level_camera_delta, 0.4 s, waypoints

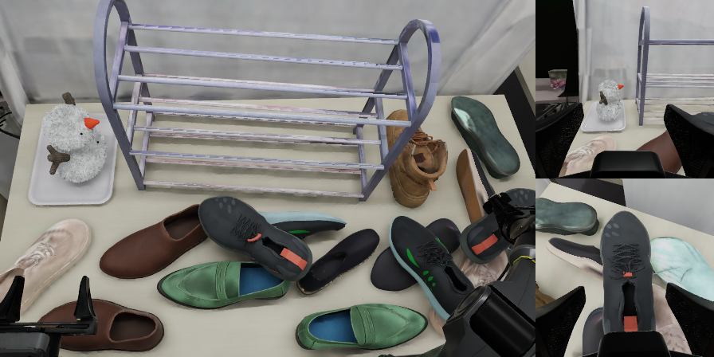R 625 895 346, 41 81 41, 56 13 -82, 99. L -299 789 170, -2 -2 100, 100 2 2, 100. Camera 1046, 8 90 44, 100 -9 0

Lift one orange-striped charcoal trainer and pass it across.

R504557506498499500501 L500500500
